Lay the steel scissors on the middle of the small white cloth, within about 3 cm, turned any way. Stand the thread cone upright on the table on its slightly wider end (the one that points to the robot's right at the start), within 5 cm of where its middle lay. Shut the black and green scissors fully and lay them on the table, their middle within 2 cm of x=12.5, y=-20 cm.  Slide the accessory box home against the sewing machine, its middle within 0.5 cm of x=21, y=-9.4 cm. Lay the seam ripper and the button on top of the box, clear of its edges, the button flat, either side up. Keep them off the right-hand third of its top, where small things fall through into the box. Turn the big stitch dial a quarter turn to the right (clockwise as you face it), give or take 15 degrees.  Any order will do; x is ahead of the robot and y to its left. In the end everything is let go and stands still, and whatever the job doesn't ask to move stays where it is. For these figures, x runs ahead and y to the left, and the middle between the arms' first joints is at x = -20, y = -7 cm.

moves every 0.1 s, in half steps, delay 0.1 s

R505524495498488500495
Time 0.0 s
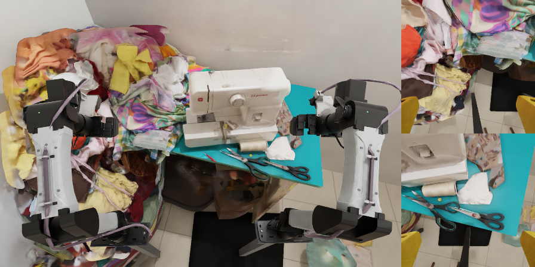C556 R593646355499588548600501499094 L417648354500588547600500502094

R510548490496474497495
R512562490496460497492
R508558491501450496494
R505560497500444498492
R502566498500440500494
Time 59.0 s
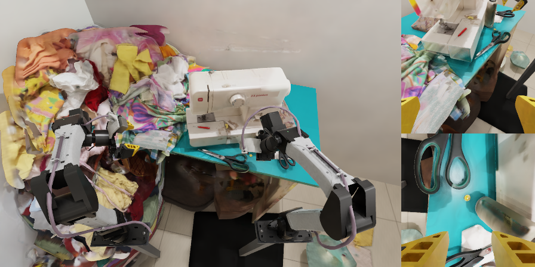C556 R561694360493594533495467594039 L442668359583545533537498407093

R490524522487462461494
R489524524487462461495
R490526522487462461500
R490526522485462461500
R492526521485462461500
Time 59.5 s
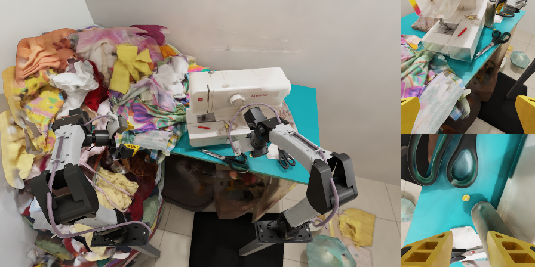C556 R559699364511597523469482593031 L442668359583545533537498407093

R494532523485464463494
R496536522484464464494
R499528514489472473500
R504526503491480482500
R507522497494486489500
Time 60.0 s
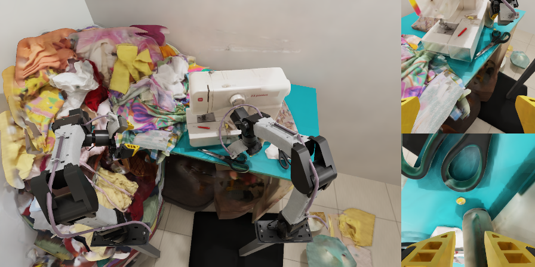C556 R559705369525595519453495588026 L442668359583545533537498407093

R505526493491488492500
R506532491491490494500
R507536487489492494500
R509538483489492494500
R510538481489492494500
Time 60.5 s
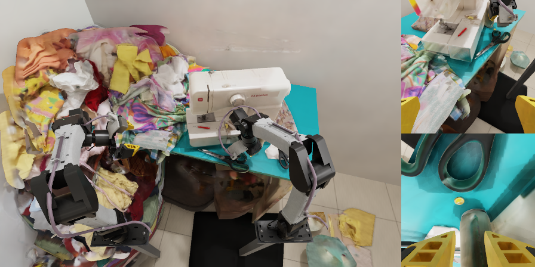C556 R559707370526595519451496587026 L442668359583545533537498407093

R512538482489492494500
R509532483489494494500
R507528483489494494500
R507524485491494494500
R507520485491494496500
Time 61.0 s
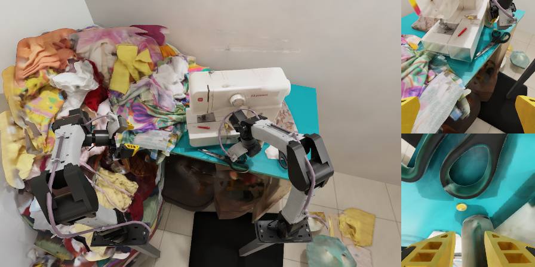C556 R560710369527594518450498587026 L442668359583545533537498407093

R507520485491494496500
R505520485491494496500
R505518487493496497500
R501510492496496497500
R501504496
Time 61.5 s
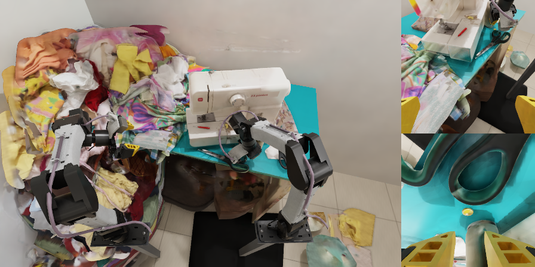C556 R561712367529595515448502586026 L442668359583545533537498407093

hold
hold
hold
R502512502
R506522503
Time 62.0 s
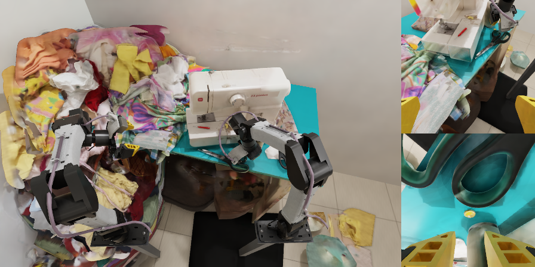C556 R560713367528595516448501585026 L442668359583545533537498407093

R508528501
R509522498
R510520500
R510516502
R512518502
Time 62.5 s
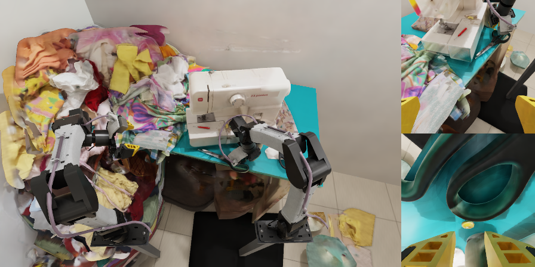C556 R561717368528594517447501585026 L442668359583545533537498407093

R510516500
R510516502
R510516502
R510514502
R508508500
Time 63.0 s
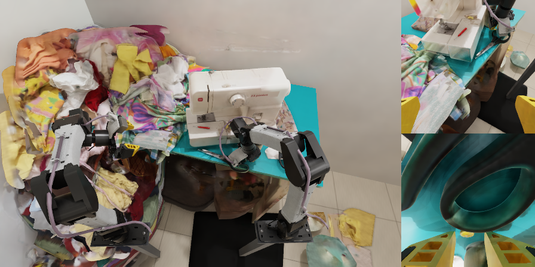C556 R562720368528594517447501585026 L442668359583545533537498407093

R506504499
R506502501
R506502501
R506502501
R504502501
hold
R500504500
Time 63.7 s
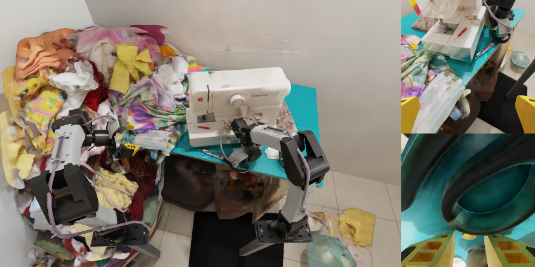C556 R562720368529594516447501585026 L442668359583545533537498407093

R500504500
R500504500
R500504498
R500504498
R500504498
R500504498
R500504498
R500504498
R500504498
R500504498
R500504498
R500504498498502502492
R500504498498502502492
R501504496
R501504494
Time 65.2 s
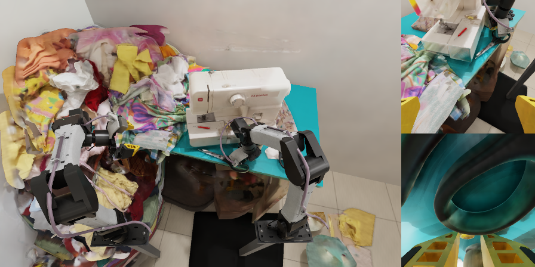C556 R562720369528594517447500585019 L442668359583545533537498407093

R501504496
R501504496
R501504496496500501488
R501504496496500501488
R499504496498500502495
R499504496498500502495
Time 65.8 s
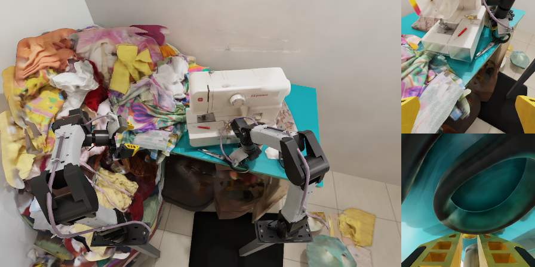C556 R563720369529594517448500585012 L442668359583545533537498407093

R499504494496500501495
R486468501502500502490
R470430509507498505490
R439408511516502513490
R408392523530508522490
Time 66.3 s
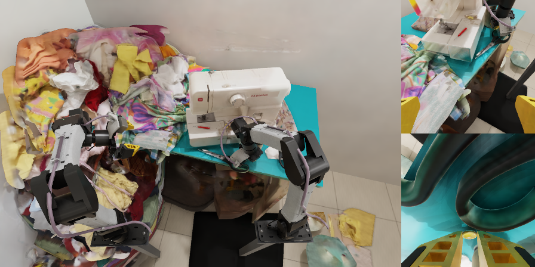C556 R562718367530594513448505585012 L442668359583545533537498407093

R377382515537514529490
R362378509540520534490
R399402509535518531490
R411416510529520528490
R415424510526520525490
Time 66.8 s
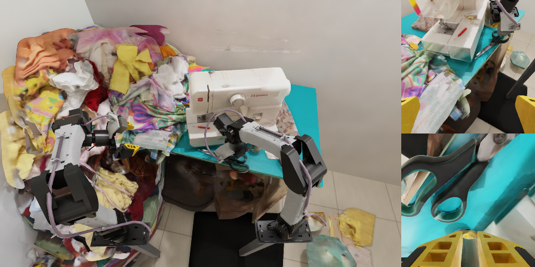C556 R544706367522594525453488588012 L442668359583545533537498407093

R402420514527520528490
R397428517528518526490
R403436520526520523490
R406438523526520523490
R431444520523516519490
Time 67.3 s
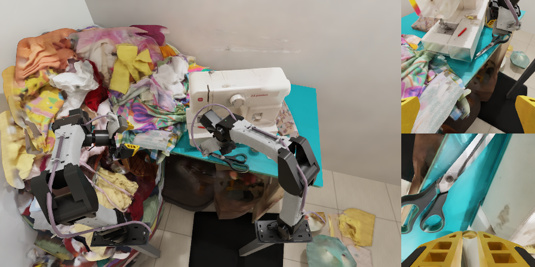C556 R526698369513593535464472589012 L442668359583545533537498407093

R432442524523516519490
R427442533523516519490
R411440538527518521490
R432448526521514518490
R434446526521514518490
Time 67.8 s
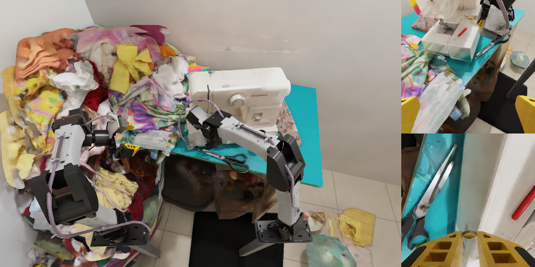C556 R513694375509590543474460588012 L442668359583545533537498407093

R426442535523514519490
R413440542527516521490
R434448526521512516490
R443458524519512516490
R446460528519512516490
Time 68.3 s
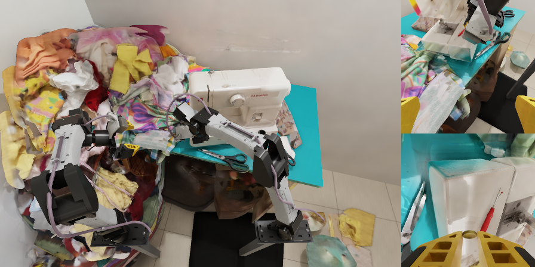C556 R501691381506586550483452586012 L442668359583545533537498407093

R450462525519510516490
R471476515514508511490
R484482509511506508490
R490484510509504506490
R494490509507504505490
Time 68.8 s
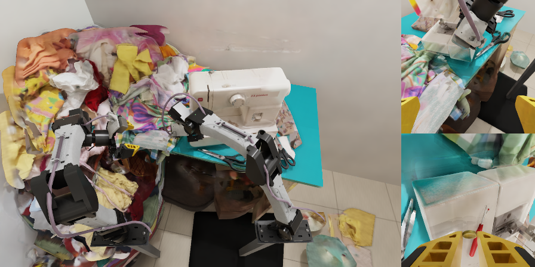C556 R497693385506585553488448584012 L442668359583545533537498407093

R497496506506502503490
R497498504
R499496504
R499494506506502501490
R499496508
